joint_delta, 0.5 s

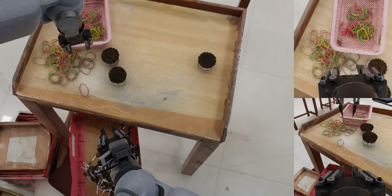R joints -9 72 -70 109 72 -21 39, 340 231 240, 44 67 -60, 84 -55 0, 19. L joints 155 23 -108 -88 -165 15 -72, 485 437 269, 9 12 -99, 78 -63 0, 43. Camera 144 -44 1193, 33 22 -92, 56 -83 0

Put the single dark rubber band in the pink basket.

R525416513539459540432561 L513473509422503466505499
